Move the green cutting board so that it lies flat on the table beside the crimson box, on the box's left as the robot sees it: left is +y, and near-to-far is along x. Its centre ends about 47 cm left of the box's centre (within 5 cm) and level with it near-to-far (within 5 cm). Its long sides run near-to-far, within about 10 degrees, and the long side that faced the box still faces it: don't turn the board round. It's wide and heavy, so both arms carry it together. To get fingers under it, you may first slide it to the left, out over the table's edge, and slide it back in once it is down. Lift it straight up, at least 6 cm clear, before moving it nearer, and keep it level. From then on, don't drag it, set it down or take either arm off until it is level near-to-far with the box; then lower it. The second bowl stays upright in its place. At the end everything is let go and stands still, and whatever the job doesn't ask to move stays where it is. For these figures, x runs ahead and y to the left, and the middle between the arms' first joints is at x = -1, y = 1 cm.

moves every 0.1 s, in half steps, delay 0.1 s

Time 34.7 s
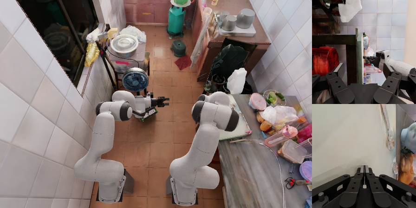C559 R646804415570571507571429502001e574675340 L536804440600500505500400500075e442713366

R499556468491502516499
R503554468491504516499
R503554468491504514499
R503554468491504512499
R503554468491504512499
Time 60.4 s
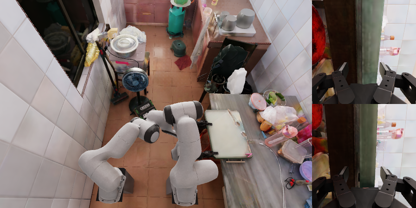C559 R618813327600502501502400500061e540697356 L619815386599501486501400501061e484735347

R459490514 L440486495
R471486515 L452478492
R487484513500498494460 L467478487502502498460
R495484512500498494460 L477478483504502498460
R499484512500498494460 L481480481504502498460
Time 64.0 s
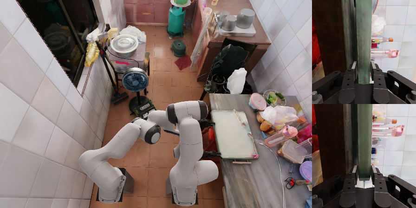C559 R624808326600503498503400501024e544690354 L626808387599501487501400500025e487734345

R509486516500492492490 L525494483
R507484516500492492490 L523492483
R507484516500492494490 L521492483
R505484516500492494490 L521492483
R503486514502492494490 L519492483
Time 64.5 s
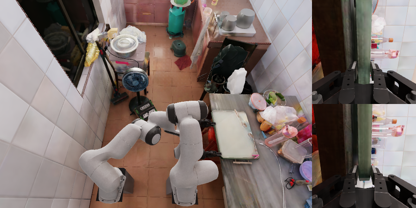C559 R625808326600503498503400501024e545691354 L627808387599501487501400501025e487736344

R501486514502492494490 L515494483
R497488514502494494490 L513494483
R497488516502494496490 L511494482
R497488516502494496490 L511494482
R497488514502494496490 L509494482
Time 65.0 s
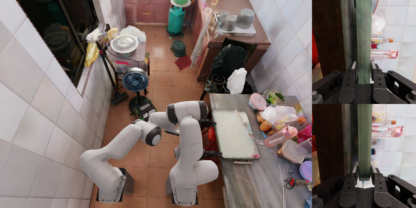C559 R626808326600502499502400501024e545692355 L628808387599501487501400501025e488737343

R493498514502494496490 L499504484
R491508516502494496490 L487514483
R491518516502494496490 L487522483
R491526516502496496490 L489530483
R491522516502496496536 L489528483500504498536
R493516514500498496536 L489524483500504498536
R493514514500498498536 L489524483498504498536
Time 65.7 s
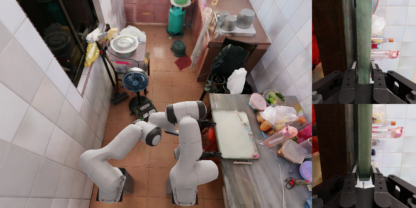C559 R625809327600500502500400501034e543694356 L627809387599500487500400500033e488738343

R493518512502500500527 L489524485498504500528
R496518500502504502518 L488514495500502498520
R497520488500506504509 L488504507500500498512
R497518484500506504500 L487498513
R497516482500506504500 L489496512
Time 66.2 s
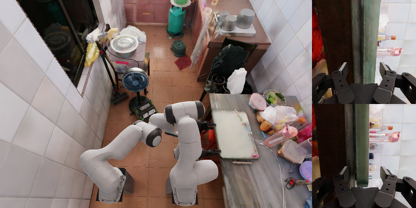C559 R625810330600499504499400500061e542695356 L627812384599501485501400501061e488739343

R497514484500506504500 L492496508
R499508488502506502500 L494498502
R500504494 L498500496
L498500494
L500500494
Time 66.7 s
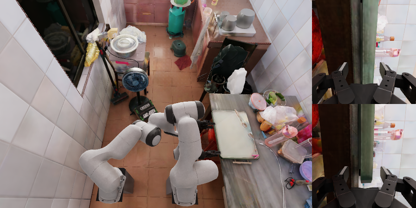C559 R625811328600500502500400501061e543697357 L626812385599500486500400501061e487739343

hold
R466498501 L468498499
R434500503 L436498501
R435494525501500512460 L395492511500500500524
R448482552501498524460 L367482518500498500524
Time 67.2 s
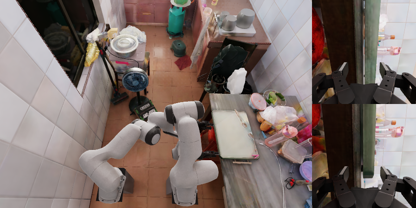C559 R619813327600502499502400500057e543694355 L621814385599500485500400500064e484735347

R474470583499500530460 L351472521498498500521
R494460602499504534460 L345466519498498502512
R507458614499502534463 L345460515
R519458617499502534472 L347460511
R527464615497502530482 L351458513500504506500
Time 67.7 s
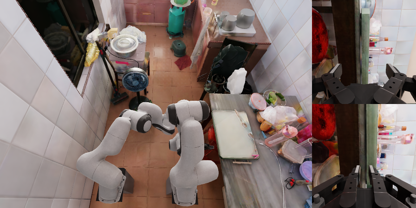C559 R615812345598520498520402498008e546681348 L594810392599498487498400501085e469720357

R529472615497500528493 L353456518500504506500
R532478599497500524500 L357452524502504504500
R534484584497498520500 L361450530
R534486552495496512500 L383454527
R531488527496494506499 L407460522
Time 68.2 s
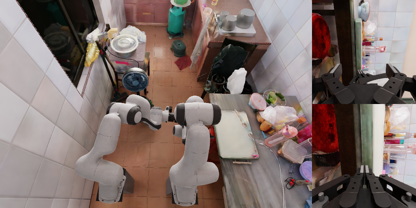C559 R620809362594533495533406496001e553672341 L568803399599498487498400500085e456707361

R528490509494494504499 L446472508
R524492503494494502499 L476484499498504506500
R524492503496494502499 L496492494498504506500
R526492505496494502499 L504496494498504504500
R530492505496494502499 L506498496
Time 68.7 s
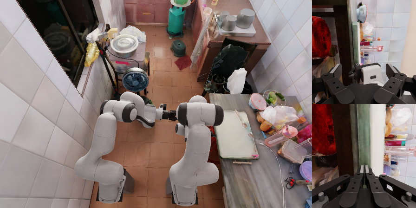C559 R623809363594534495534406497001e556672341 L560800400599499487498400499085e451701361

R536492504496494502499 L506498498
R548492500496496502499 L504498500
R558490499 L504498502
R572492495 L502500504
R584492492 L500502504
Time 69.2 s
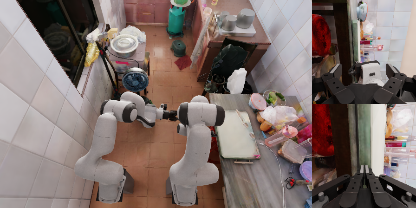C559 R628809363594535496535406497001e558672340 L561799400599499485499400500085e451701360

R578492493 L500504504
R566492493 L500506504
R546494498 L502504504
R530496501496496500499 L502504502
R492478504496494500540 L504502502
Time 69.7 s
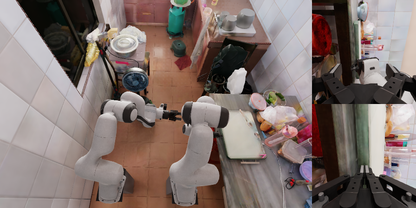C559 R636809362594535495535406496001e561671339 L561799400599500485500400500085e452700360

R460460502496494500540 L504502502
R438436501496494500540 L502502502
R420412496496496498540 L502504502
R416390490496496498540 L502504502
R421378484496496498540 L502504502
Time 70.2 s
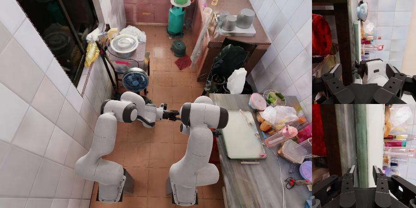C559 R627803363593535496535407497042e558667334 L561799400599500485500400500085e452700360

R437386479496496498540
R453398476496496498533
R471426477496496498524
R485450477496496498514
R493468482494496498505
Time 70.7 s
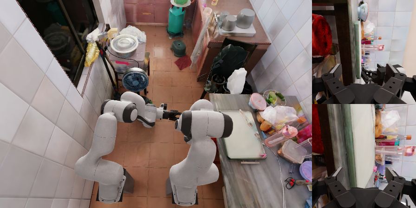C559 R619790362593536496536407496085e555657321 L561799400599500485500400500085e452701360

R495476484494496496500
R497480488494496496500
R496480490494496496500
R496482492
R496486496
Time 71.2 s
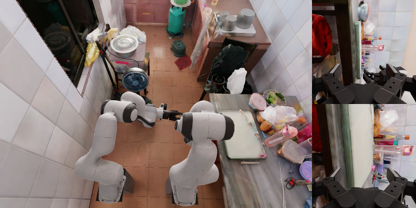C559 R619788361594535496535406499085e555656318 L561800400599500485500400500085e452701360

R498490498
R498496500
R500500500
hold
hold
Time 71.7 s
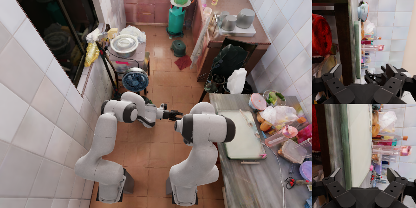C559 R618787360594535497535406499085e555655316 L561799400599500485500400500085e452701360

hold
hold
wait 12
R502500504
hold
hold
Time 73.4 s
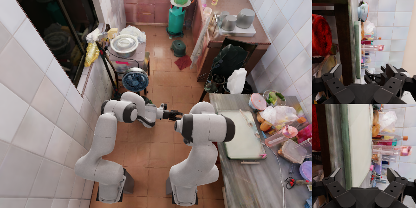C559 R618787360594534497534406500085e555655316 L561799400599500485500400500085e452701360

hold
hold
hold
hold
hold
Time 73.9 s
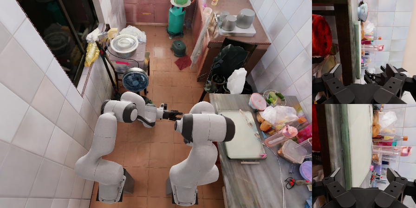C559 R618787360594534497534406500085e555655317 L561799400599500485500400500085e452701360

hold
hold
hold
hold
hold
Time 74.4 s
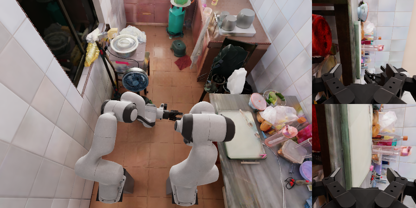C559 R618787360594534497534406499085e555655317 L561799400599500485500400500085e452701360

hold
hold
hold
hold
hold
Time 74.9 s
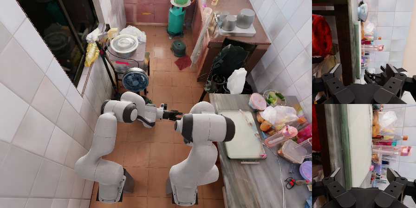C559 R618787360594534497534406499085e555655317 L561799400599500485500400500085e452701360

done
